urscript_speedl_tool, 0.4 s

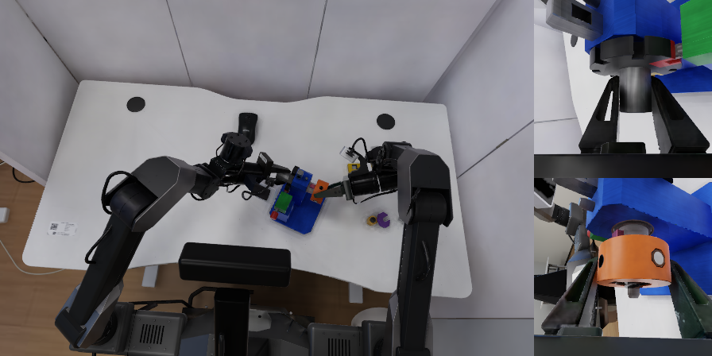R 151 856 305, -94 32 -11, 24 85 48, 60. L 56 854 351, 86 49 14, -30 72 -63, 26. Camera 947, 1 93 38, 100 -1 0

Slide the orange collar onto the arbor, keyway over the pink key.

speedl(in_tool([0.018, -0.001, 0.025, 0.03, 0.06, -0.01]), a=5) # right
rq_move(122) # right
speedl(in_tool([0.000, 0.000, 0.000, 0.00, 0.00, 0.00]), a=5) # left
rq_move(217) # left
